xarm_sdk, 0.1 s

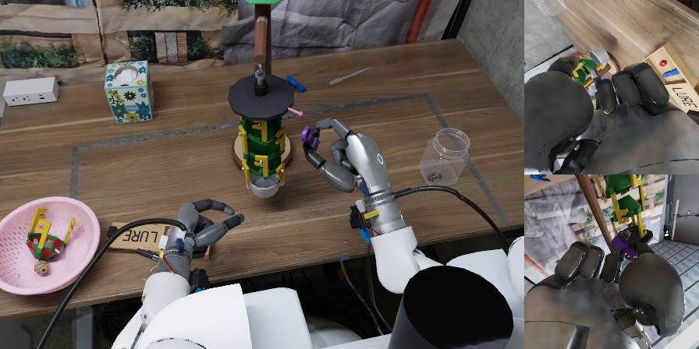R 399 -21 328, 68 70 -21, -72 59 -37, 10, tips -71 -144 230, -70 -165 231, -35 -137 137, -14 -139 133, 0 -145 126. L 345 128 192, 24 -86 -45, 77 45 -45, 24, tips -79 142 214, -77 174 214, -43 145 119, -22 148 117, -5 154 112. Camera -173 166 968, 61 -11 -78, -17 -99 0
right.set_servo_cartesian([398.9, -20.7, 327.8, -119.8, 64.8, -71.6])
right.set_gripper_position(95)
right.move_thumb(-70.8, -143.8, 230.1)
right.move_index(-70.2, -164.5, 230.6)
right.move_middle(-34.7, -136.9, 137.1)
right.move_ring(-14.0, -138.9, 133.2)
right.move_little(0.3, -144.8, 126.0)
left.set_servo_cartesian([344.7, 128.3, 192.4, -135.4, 50.3, 157.3])
left.set_gripper_position(204)
left.move_thumb(-79.4, 141.7, 214.4)
left.move_index(-76.9, 173.9, 214.3)
left.move_middle(-42.8, 144.9, 119.1)
left.move_ring(-22.3, 148.2, 117.5)
left.move_little(-5.3, 154.1, 112.2)

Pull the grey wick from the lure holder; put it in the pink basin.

right.set_servo_cartesian([398.5, -16.6, 322.9, -114.2, 57.9, -65.2])
right.set_gripper_position(0)
right.move_thumb(-70.9, -143.6, 230.2)
right.move_index(-70.0, -164.3, 230.5)
right.move_little(0.3, -144.9, 125.9)
left.set_servo_cartesian([344.9, 128.5, 201.5, -135.6, 50.9, 157.5])
left.set_gripper_position(234)
left.move_thumb(-79.0, 142.5, 214.2)
left.move_index(-76.6, 173.3, 214.1)
left.move_ring(-22.2, 148.2, 117.6)
left.move_little(-5.3, 154.2, 112.1)
